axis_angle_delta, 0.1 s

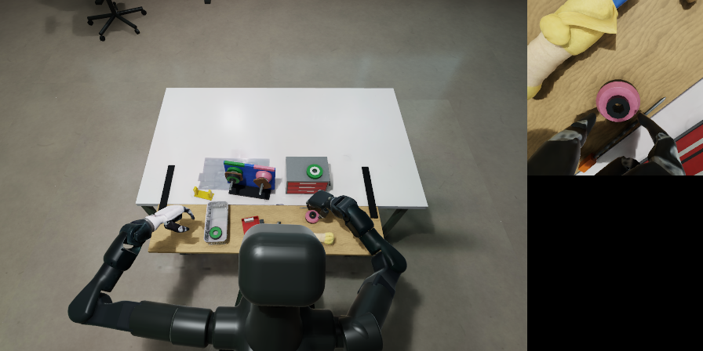R 492 -161 48, -2 -1 -100, 68 73 -2, 46, tips 8 85 176, 8 149 189, -5 90 119, -23 94 124, -42 95 121. L 368 326 175, -14 -48 -87, 97 -24 -2, 38, tips -14 107 165, -14 168 173, 1 110 113, 22 112 112, 38 116 113. Camera -89 12 1257, 53 4 -85, 4 -100 -1

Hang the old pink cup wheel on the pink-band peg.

right position: 0.1 0.1 -1.0; rotation: 0.01 0.76 0.66 0.3; gripper: 4.0; thumb: 0.0 0.1 0.0; index: 0.0 -0.2 0.0; little: 0.0 0.0 0.0
left position: 0.0 0.0 0.0; rotation: -0.26 -0.57 -0.78 0.1; gripper: 4.2; thumb: 0.0 0.0 0.0; index: 0.0 -0.1 0.0; little: 0.0 0.0 0.0
